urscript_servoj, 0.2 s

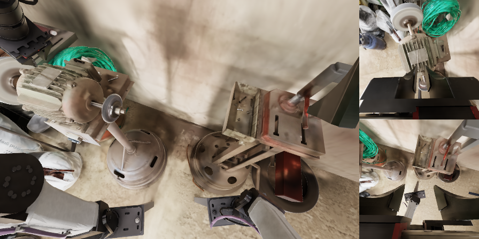R joints -40 63 104 -90 -20 -21, 163 -288 1355, 69 -14 -71, -20 -98 0, 87. L joints 8 103 121 -74 -31 -38, 389 332 1295, 40 57 -71, 82 -57 0, 22. Camera 60 8 1552, 46 -7 -88, -8 -100 4
servoj([-0.6992, 1.0975, 1.8105, -1.5707, -0.3495, -0.3718]) # right
rq_move(0) # right
servoj([0.1454, 1.8050, 2.1124, -1.2902, -0.5364, -0.6635]) # left
rq_move(189) # left

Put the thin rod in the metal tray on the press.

servoj([0.1510, 1.7976, 2.1002, -1.3191, -0.5380, -0.6684]) # left
rq_move(191) # left
